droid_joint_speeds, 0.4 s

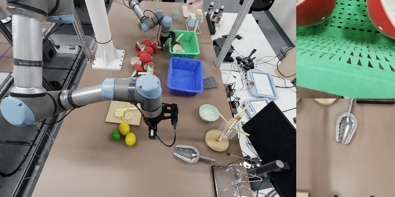R joints 101 -96 110 -107 131 -8, 434 -835 332, 10 -6 -99, -1 -100 5, 52. L joints -35 -132 -81 -87 -113 -70, 481 175 24, -7 16 -98, 17 -97 -17, 19. Camera 420 -1130 1011, -3 57 -82, 100 6 1

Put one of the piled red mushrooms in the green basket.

[0.00, 0.00, 0.00, 0.00, 0.00, 0.00, 0.41, -0.03, 0.00, -0.10, 0.10, -0.01, 0.02, 1.00]
